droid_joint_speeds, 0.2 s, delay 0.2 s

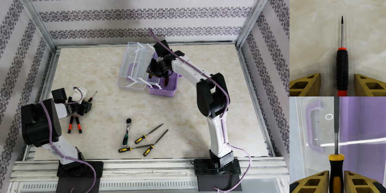R joints 28 125 103 -39 -13 46, 461 -25 102, 32 42 -85, -18 -85 -49, 16. L joints 20 96 32 7 31 36, 339 325 13, 60 -34 -72, -48 -88 1, 35. Camera -170 2 965, 49 1 -87, -1 -100 -2

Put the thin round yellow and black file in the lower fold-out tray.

[0.00, -0.11, -0.07, -0.06, 0.01, 0.00, 0.67, -0.02, 0.05, -0.06, 0.13, -0.02, -0.02, 0.66]
